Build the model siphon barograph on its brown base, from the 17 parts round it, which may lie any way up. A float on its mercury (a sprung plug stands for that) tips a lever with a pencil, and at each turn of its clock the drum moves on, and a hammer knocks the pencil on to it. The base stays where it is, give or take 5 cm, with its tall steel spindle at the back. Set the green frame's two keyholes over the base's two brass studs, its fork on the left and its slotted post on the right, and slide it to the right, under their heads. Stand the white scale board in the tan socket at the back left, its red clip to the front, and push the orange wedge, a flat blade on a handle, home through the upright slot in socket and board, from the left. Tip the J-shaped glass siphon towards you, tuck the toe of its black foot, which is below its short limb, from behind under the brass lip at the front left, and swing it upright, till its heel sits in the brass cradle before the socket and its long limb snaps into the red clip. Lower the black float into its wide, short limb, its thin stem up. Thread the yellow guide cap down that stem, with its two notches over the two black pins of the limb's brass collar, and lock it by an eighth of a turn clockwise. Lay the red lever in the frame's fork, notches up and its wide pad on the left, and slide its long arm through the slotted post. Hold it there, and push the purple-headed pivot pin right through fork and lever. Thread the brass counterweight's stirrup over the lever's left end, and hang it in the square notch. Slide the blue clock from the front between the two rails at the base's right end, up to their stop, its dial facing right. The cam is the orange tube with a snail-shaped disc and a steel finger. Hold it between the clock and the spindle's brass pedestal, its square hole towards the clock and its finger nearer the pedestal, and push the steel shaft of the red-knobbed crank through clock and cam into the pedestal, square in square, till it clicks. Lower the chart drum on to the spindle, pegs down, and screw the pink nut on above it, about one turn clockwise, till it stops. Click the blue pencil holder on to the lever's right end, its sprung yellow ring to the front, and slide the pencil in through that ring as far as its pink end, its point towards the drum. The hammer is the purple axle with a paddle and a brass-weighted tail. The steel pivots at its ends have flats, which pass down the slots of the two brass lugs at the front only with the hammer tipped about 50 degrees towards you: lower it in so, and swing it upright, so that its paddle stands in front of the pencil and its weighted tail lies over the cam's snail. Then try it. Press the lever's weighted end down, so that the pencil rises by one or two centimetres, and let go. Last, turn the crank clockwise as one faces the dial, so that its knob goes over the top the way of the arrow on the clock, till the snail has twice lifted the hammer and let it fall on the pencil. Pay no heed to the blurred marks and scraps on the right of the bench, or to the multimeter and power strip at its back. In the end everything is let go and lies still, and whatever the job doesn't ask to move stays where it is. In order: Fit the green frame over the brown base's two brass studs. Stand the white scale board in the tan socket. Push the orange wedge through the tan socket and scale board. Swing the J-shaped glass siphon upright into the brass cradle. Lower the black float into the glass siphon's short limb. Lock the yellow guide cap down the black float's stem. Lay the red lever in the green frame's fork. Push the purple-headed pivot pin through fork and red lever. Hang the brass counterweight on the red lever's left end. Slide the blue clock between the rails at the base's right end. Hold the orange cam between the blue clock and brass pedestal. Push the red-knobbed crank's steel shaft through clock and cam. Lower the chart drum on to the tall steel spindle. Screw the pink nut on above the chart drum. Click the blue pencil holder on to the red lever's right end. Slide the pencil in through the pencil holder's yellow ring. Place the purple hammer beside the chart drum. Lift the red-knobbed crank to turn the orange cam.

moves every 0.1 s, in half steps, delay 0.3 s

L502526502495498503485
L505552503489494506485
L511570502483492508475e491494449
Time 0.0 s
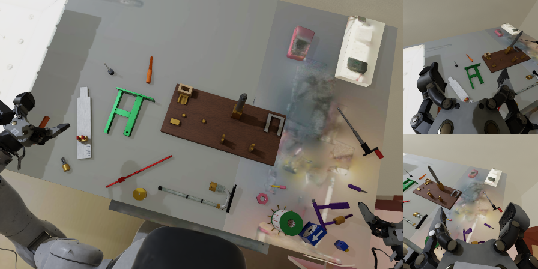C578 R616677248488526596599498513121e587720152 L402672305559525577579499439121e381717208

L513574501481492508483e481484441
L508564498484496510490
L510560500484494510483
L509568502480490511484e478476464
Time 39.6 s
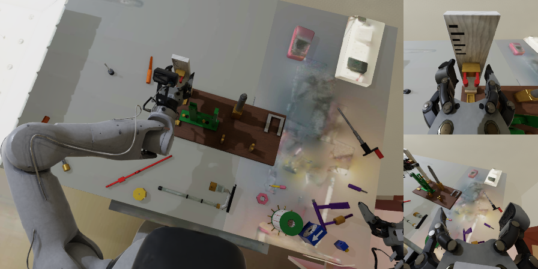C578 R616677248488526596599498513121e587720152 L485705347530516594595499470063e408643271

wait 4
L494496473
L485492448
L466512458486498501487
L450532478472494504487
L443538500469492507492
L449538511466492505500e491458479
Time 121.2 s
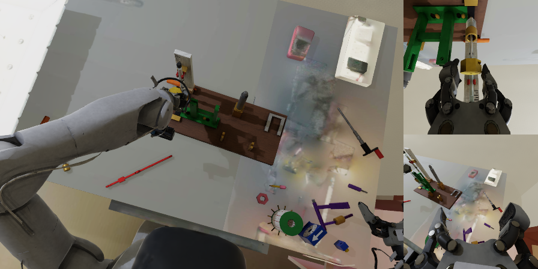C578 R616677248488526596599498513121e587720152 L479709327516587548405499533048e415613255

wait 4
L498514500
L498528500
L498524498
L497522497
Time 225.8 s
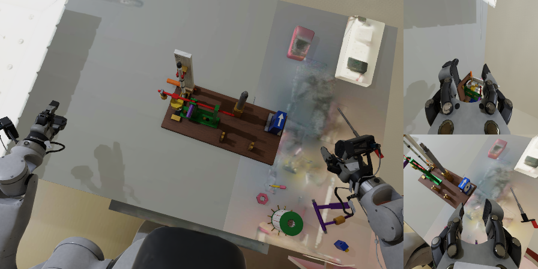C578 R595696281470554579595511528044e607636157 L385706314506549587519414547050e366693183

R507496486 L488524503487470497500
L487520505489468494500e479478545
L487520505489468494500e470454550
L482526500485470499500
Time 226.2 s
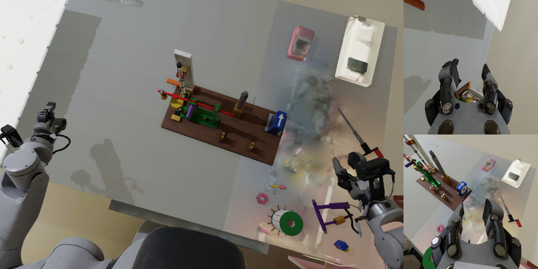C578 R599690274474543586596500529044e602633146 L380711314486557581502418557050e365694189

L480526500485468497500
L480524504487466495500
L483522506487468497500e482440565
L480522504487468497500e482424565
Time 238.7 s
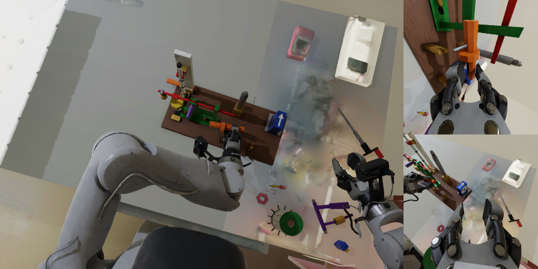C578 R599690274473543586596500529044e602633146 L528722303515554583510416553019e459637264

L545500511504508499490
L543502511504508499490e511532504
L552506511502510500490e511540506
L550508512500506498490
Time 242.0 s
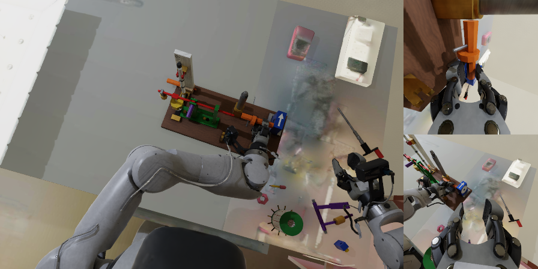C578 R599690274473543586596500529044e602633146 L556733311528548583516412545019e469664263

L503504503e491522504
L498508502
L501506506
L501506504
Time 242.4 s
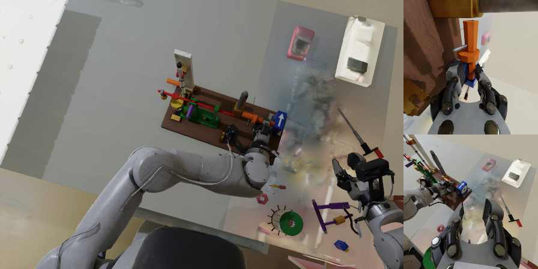C578 R599690274473543586596500529044e602633146 L557733312529547583517412544019e469666263

hold
hold
hold
L501506504
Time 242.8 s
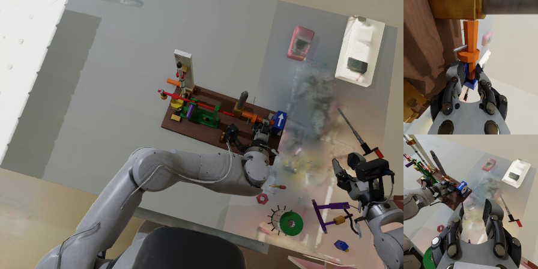C578 R599690274473543586596500529044e602633146 L557734313528548583516412545019e468668263

L504512509
L503514512
L503510512
L502508510e494522501
L502506510e492524502
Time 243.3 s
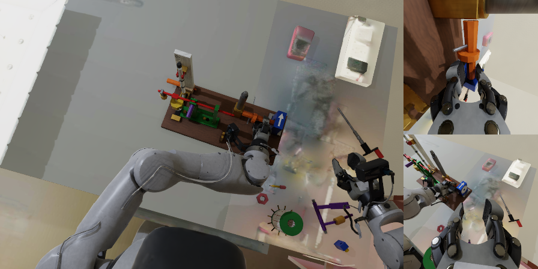C578 R599690274473543586596500529044e602633146 L557736314529548583516412545019e469669263

L502510508
L502508508
L502504508
L501500504
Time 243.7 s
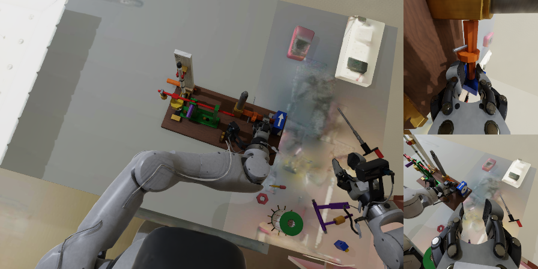C578 R599690274473543586596500529044e602633146 L558738316528548583516412545019e469673262

hold
hold
hold
R522518506493500495500
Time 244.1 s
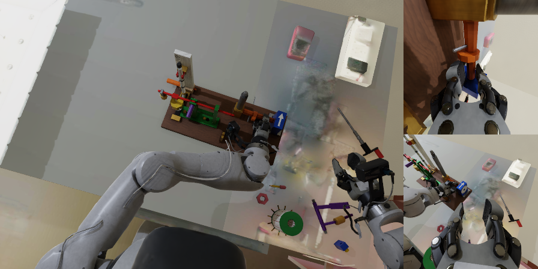C578 R599690274473543586596500529044e602634147 L558739317528548583516412545019e469674262

R543536511488498490500
R554544515485498489500
R556548514485500487500
R548542512485500487500
R548542512483498487500
R552546513482498485500
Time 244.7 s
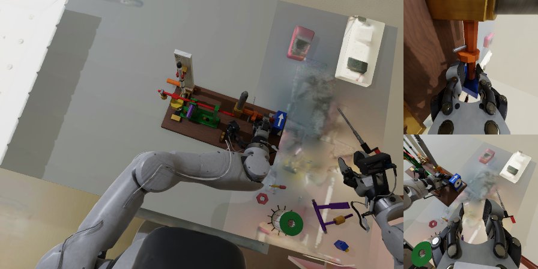C578 R607697275476552582595495530044e605636151 L558739317528548583516412545019e469674262

R550544514485500487500
R548544512482500485500
R552548511480498484500
R545544511482498485500e513518540
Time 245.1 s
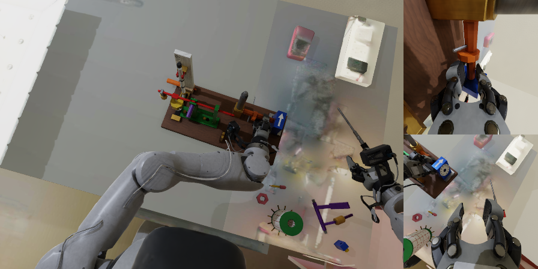C578 R618705278482564575594489532044e609640158 L558739317528548583516412545019e469674262

R549546510482500485500e508508547
R552548511481500486500
R547546508481498486500
R547546508480498484500
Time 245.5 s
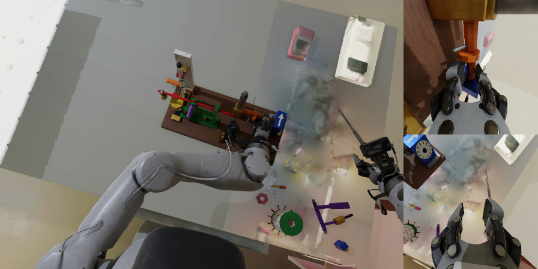C578 R627713280489574566592482535044e611642166 L558739317528548583516412545019e469674262

R553548509480498482500
R549544510482498483500
R550546512482498485500
R550548512482498485500
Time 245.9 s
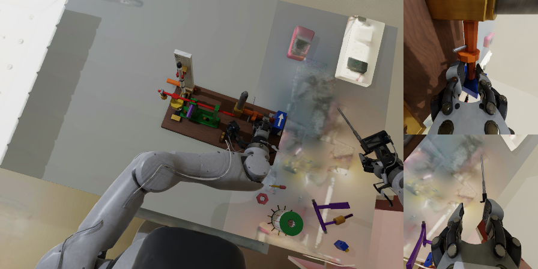C578 R638722282497583556589477538044e611641178 L558739317528548583516412545019e469674262

R545544511484500485500
R532532507490500490500
R520528508493498495500
R516526509495500495500
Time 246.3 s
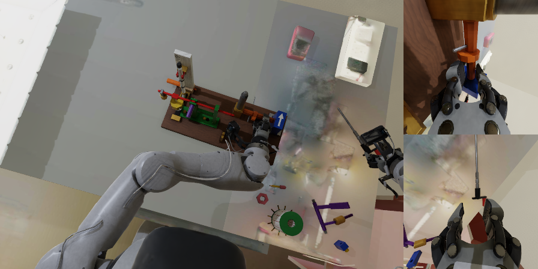C578 R648731284506589546586473542044e609642192 L558739317528548583516412545019e469674262

R514524507495500495500
R510520506
R508516507
R505512505498500498500
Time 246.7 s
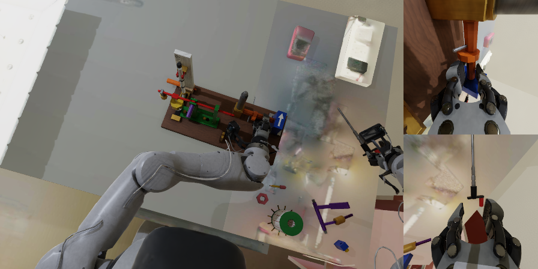C578 R652736285510591541585471544044e607645199 L558739317528548583516412545019e469674262

R505510505
R505510505
R505510503
R505510503498500498500
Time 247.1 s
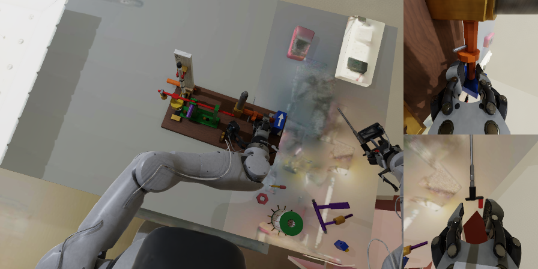C578 R654739287511591540584470545044e607647202 L558739317528548583516412545019e469674262

R503506503
hold
hold
hold
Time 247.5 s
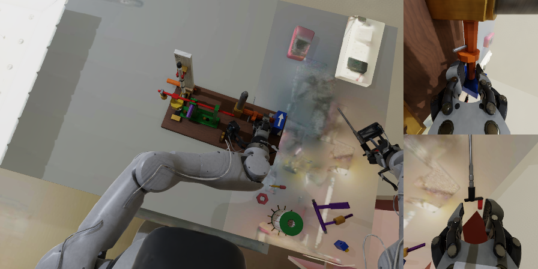C578 R655741287512591539584470545044e606648204 L558739317528548583516412545019e469674262

hold
R500522510493502504482
R501540516485502505482
R502544518484502503488
R503532512490502502500
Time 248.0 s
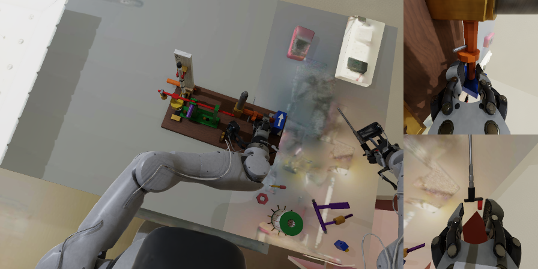C578 R655742288511592538585471545041e606650206 L558739317528548583516412545019e469674262

R504526509
R504524507
R501522506
R501518504
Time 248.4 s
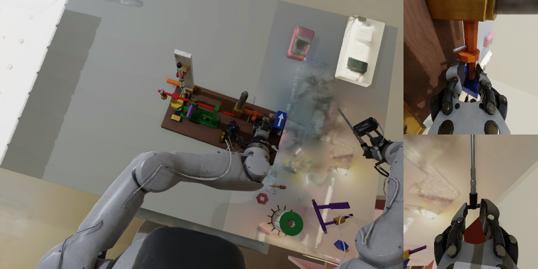C578 R655748290508595530586478546027e602659215 L558739317528548583516412545019e469674262

R501514504
R501512504
R499512504
R501512504
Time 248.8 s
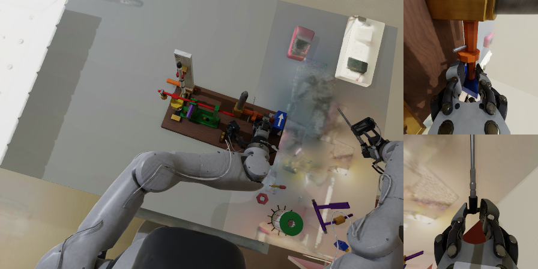C578 R656752291509595530586478546027e601664217 L558739317528548583516412545019e469674262

R501512504
R500508502
R498504500500500500473
R500502500500500500473
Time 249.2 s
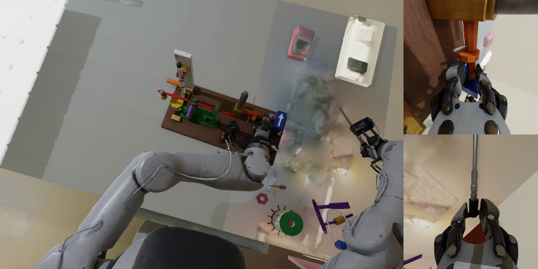C578 R656754292509595530586478546027e600667218 L558739317528548583516412545019e469674262

R500502500500500500479
R500502500500500500479
R500502498500500500479
hold
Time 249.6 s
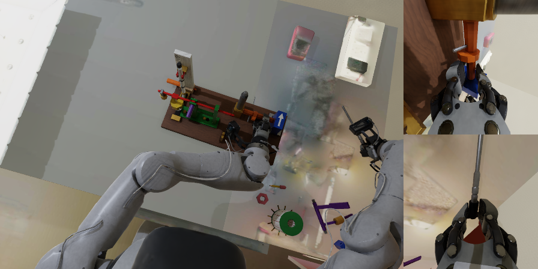C578 R656755293509595530586478546021e600668219 L558739317528548583516412545019e469674262

hold
hold
hold
R499492496
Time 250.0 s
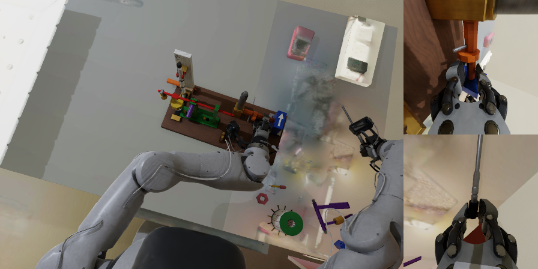C578 R656755293509595530586477546021e600668218 L558739317528548583516412545019e469674262

R497482495
R497470495
R497460495
R497458495
R497458495
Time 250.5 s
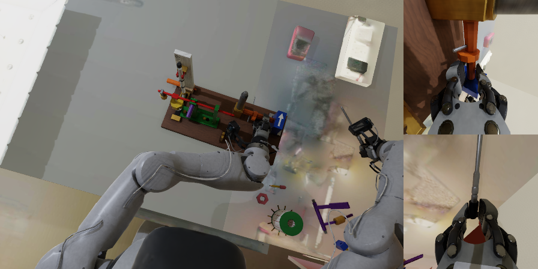C578 R654754292508595530586478546021e600665217 L558739317528548583516412545019e469674262

R500472498
R502486502
R504496499
R504498499
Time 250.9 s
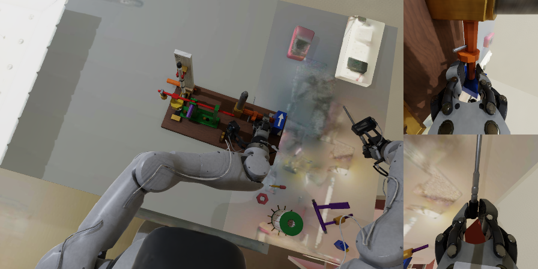C578 R653747291508595530586478546021e602657214 L558739317528548583516412545019e469674262

R504498499
R502496502
R502496502
R504496501
R504496501
R502496502
R502496502
R504496501
R504496501
R488482503502490498490
R472468504502482498490
R457468507504472499490
R449474509506466499490
R448482505504464499490
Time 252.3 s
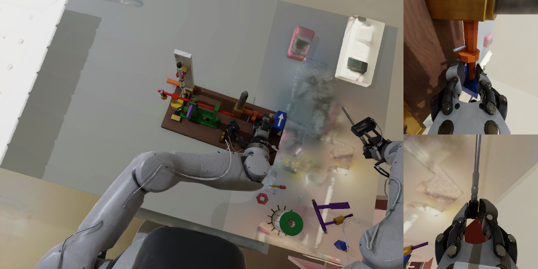C578 R651745290508595530583477550021e603654213 L558739317528548583516412545019e469674262

R450482507503464497490
R452484506503464497490
R450484507506464499490
R452484506506466499490
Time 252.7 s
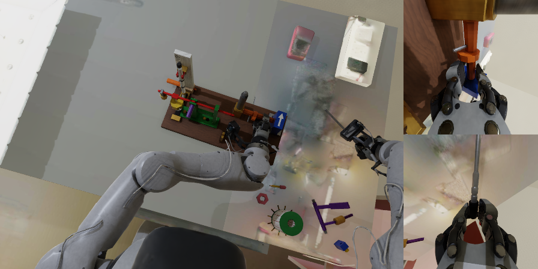C578 R641741291501594533568475569021e603647209 L558739317528548583516412545019e469674262

R450484507503464497490
R451486511503466497490
R454488512504472499490
R459488511504478499490
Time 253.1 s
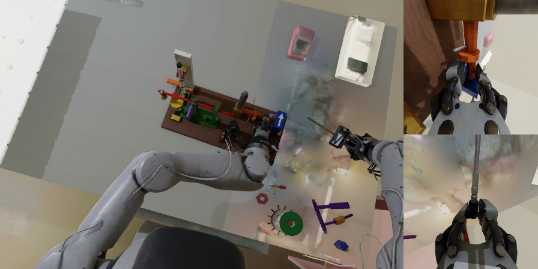C578 R631739292494594535547472584021e603644206 L558739317528548583516412545019e469674262

R479490509504488499490
R484496510e486486511
R484500510502496500490e485486516
R483502506500494498490
